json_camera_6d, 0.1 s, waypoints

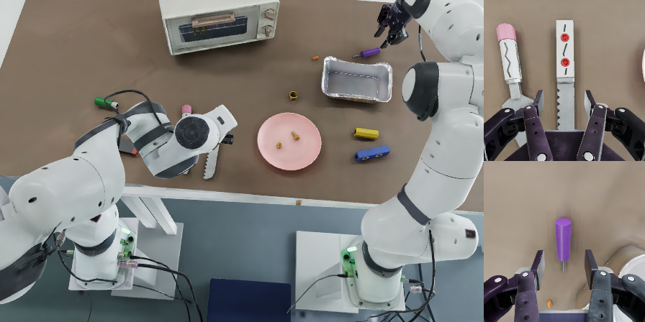R 467 -406 1314, -22 43 87, 28 89 -37, 46. L -88 -69 1156, 5 -3 100, 99 14 -4, 55. Camera 1111, 2 -38 -92
{"right": {"position": [0.467, -0.406, 1.314], "rotation": [0.932, -0.167, 0.322, 0.285, 0.886, -0.366], "gripper": 0.046}, "left": {"position": [-0.088, -0.069, 1.156], "rotation": [0.138, -0.990, -0.034, 0.989, 0.140, -0.043], "gripper": 0.055}}

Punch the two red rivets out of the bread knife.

{"right": {"position": [0.467, -0.407, 1.314], "rotation": [0.928, -0.180, 0.326, 0.297, 0.885, -0.359], "gripper": 0.046}, "left": {"position": [-0.086, -0.067, 1.161], "rotation": [0.130, -0.990, -0.056, 0.991, 0.132, -0.038], "gripper": 0.056}}
